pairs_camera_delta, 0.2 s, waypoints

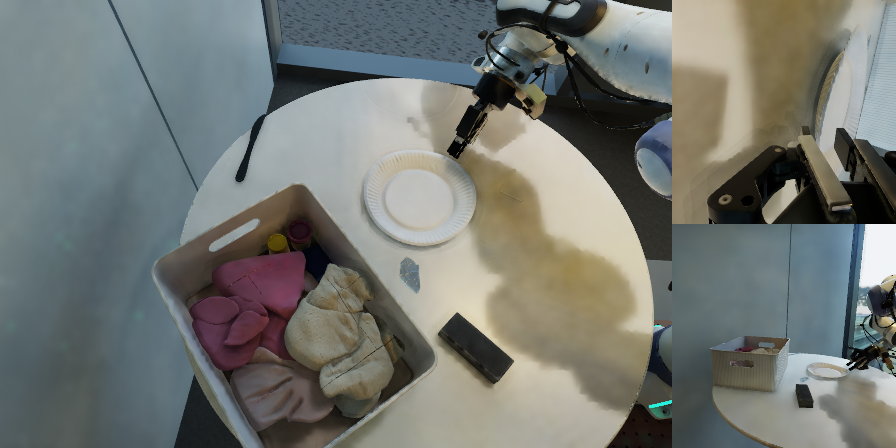R 252 -155 1022, -52 84 18, -35 -1 -94, 28. Camera 865, 0 -47 -88

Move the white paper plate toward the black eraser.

position x=-15 y=+17 z=+1 rotation rx=+0.6 ry=+0.3 rz=+0.6 grip=-1
